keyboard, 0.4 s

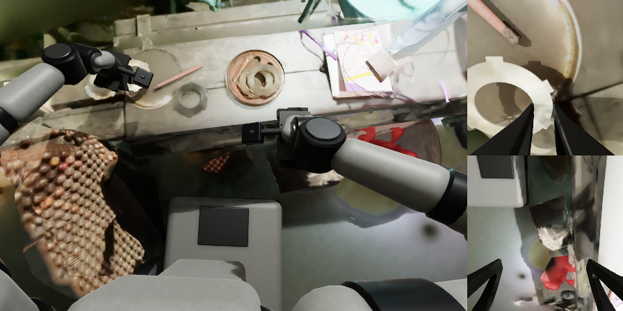R 110 607 150, -1 100 -1, 2 1 100, 89. L -335 699 358, 0 100 2, -29 2 -96, 20. Camera 744, -3 98 20, 100 3 0

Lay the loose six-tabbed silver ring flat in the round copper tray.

L> r1 w1 x20
